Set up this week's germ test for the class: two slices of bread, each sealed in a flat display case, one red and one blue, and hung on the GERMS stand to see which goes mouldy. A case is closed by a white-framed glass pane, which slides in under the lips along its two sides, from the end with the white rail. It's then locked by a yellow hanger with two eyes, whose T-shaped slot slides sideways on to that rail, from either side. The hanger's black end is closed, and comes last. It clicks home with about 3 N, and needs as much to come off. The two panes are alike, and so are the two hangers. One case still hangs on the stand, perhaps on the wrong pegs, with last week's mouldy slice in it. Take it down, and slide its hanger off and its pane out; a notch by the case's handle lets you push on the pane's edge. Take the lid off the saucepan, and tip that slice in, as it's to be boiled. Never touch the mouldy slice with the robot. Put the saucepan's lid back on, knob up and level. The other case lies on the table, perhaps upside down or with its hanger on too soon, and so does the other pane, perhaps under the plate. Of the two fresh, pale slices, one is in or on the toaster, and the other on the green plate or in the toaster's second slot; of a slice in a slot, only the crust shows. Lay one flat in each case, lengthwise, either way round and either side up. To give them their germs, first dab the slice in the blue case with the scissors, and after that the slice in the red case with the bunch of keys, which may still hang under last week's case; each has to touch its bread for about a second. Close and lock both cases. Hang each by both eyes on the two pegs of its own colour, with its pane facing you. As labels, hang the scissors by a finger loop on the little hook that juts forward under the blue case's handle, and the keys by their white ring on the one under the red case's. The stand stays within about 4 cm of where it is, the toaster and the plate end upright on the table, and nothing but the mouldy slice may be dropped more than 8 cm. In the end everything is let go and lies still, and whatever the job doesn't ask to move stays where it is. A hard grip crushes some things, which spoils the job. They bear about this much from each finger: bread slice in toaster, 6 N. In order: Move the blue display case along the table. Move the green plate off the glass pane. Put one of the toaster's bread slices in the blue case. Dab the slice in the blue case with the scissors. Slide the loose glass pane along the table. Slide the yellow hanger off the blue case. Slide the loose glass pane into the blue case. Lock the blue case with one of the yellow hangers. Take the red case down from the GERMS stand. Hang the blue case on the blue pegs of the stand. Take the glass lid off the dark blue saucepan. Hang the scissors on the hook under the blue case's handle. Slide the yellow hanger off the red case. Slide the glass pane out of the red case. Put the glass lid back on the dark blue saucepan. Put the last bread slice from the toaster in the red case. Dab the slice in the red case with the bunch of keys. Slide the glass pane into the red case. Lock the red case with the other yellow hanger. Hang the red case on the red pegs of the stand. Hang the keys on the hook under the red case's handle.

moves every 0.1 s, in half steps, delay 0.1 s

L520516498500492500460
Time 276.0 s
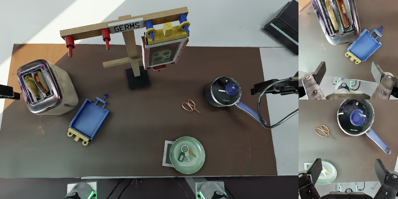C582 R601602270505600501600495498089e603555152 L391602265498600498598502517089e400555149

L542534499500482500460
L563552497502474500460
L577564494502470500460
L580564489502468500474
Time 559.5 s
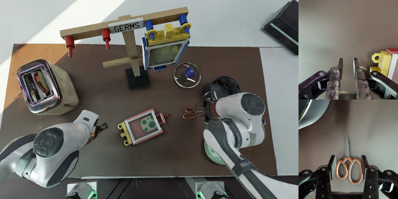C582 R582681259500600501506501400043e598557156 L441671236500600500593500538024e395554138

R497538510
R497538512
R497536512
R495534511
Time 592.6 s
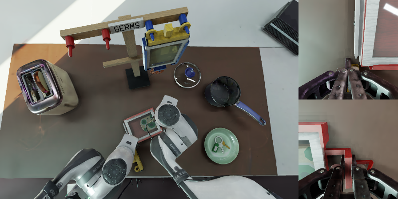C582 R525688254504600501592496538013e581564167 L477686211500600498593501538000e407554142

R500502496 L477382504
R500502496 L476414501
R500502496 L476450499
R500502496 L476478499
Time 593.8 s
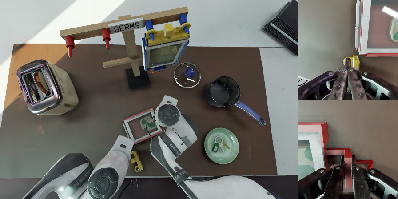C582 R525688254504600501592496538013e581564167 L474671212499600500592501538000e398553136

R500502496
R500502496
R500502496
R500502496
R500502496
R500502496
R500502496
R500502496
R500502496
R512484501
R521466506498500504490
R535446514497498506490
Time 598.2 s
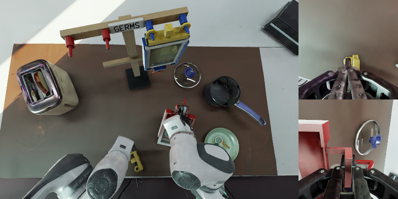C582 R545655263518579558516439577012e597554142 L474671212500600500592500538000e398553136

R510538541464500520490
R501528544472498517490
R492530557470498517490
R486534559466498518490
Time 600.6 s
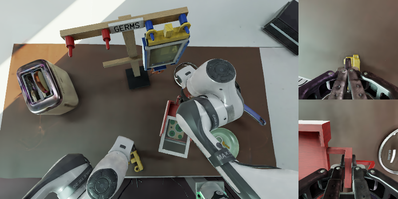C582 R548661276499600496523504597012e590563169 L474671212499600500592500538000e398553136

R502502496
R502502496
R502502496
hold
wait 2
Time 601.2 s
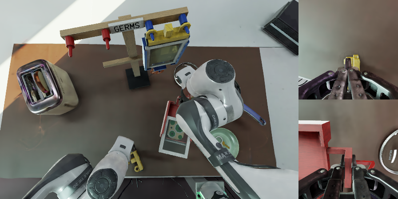C582 R548661275500600495523505597012e590563169 L474671212499600500592500538000e398553136

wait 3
L507494495504508504536
L513490489509514511536
L524484483516524520535
L535480476523530527521
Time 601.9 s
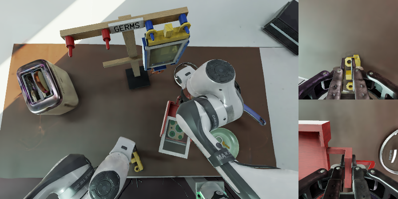C582 R548661275500600495523505597012e590563169 L475670212496600502594503534022e398553136

L541478472527532529507
L543478473527532531500
L543480477527534531500
L543482478527534531500
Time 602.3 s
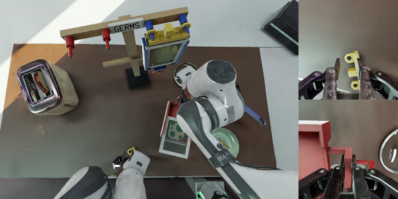C582 R548661275499600496523504597012e590563169 L480666207483597517598514517036e400553134

L542484480527534531500
L543484478527532531500
L543484477527532531500
L545482477527534531500
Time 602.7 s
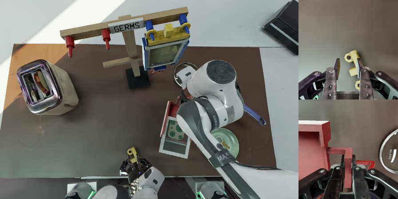C582 R548661275499600496523504597012e590563169 L485663204472590534596529502036e404553134

L545482477527534529500
L545484477527534529500
L545484475527534529500
L545484475527534531500
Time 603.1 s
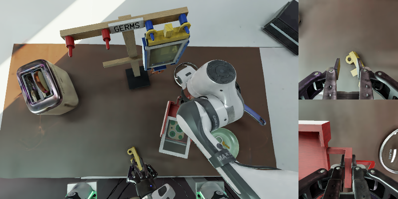C582 R548661275499600496524504597012e590563169 L490659201467579552589545489036e409554134

L545484473527536531500
L547486473527536531500
L547488475525536531500
L547490477525536531500
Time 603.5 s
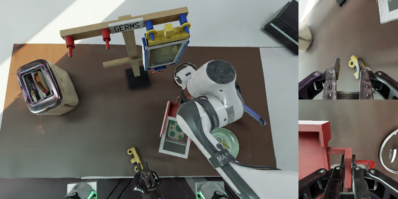C582 R548661275499600496524504597012e590563169 L496655198466564569578560482036e415555134

L548494481525538533500
L550496483522538535500
L554502486522538535500
L556506488522538535500
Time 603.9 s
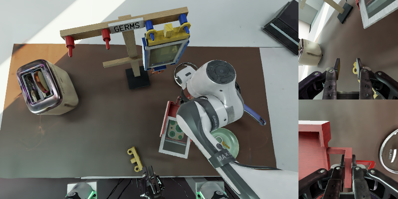C582 R548661275499600496524504597012e590563169 L502653196471549583563574478036e420556135

L557510492524538535500
L557514494524538535500
L557518496524538537500
L559520496522538537500
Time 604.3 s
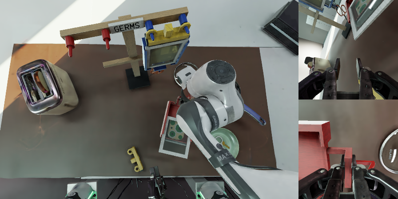C582 R548661275499600496524504597012e590563169 L510652196481532593546587479036e427558136

L557522496522538537500
L557522496522538537500
L555522496524538537500
L549522495522538535500
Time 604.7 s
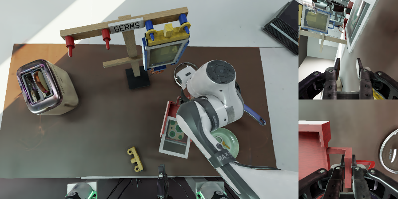C582 R548661275499600496524504597012e590563169 L520653197495517598527595485036e434561138

L531522491515528526500
L523522492514524524500
L519516492514522524500
L519514494512522521500
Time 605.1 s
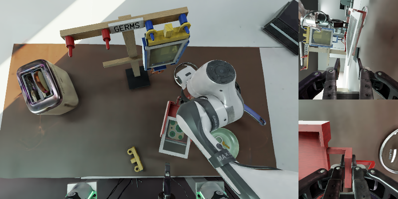C582 R548661275499600496524504597012e590563169 L526654198507508599513599492036e438563139

L515516494512520519500
L507518493506516515500
L507518493506514515500
L509518493506516517500
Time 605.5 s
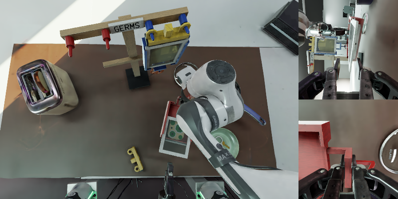C582 R548661275499600496524504597012e590563169 L529654198514502599506600497036e439564139

L513518493508518517500
L509520493506516515500
L501522490503510512500
L497522490501508510500
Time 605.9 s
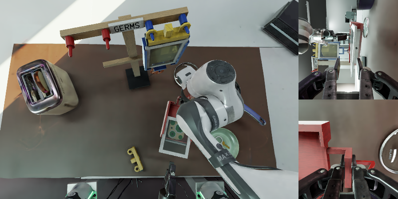C582 R548661275499600496524504597012e590563169 L532654199520499598501600501036e440564140

L497518490499506508500
L495516489499506506500
L495516491499506506500
L495516491499504506500
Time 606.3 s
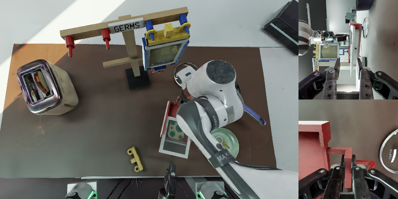C582 R548661275499600496524504597012e590563169 L532655198521499598499600502036e440564140

L496512496
L500506498
hold
hold
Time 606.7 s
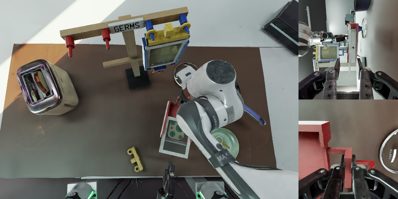C582 R548661275499600496524504597012e590563169 L531657197523499597497600502036e441564140

hold
hold
hold
L506498519
L512498540
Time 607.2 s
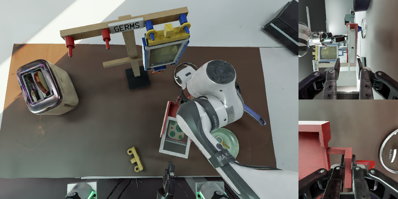C582 R548661275499600496524504597013e590563169 L531657197523499597497600501036e441564140

L514498552
L514500556
L513500546
L512502538
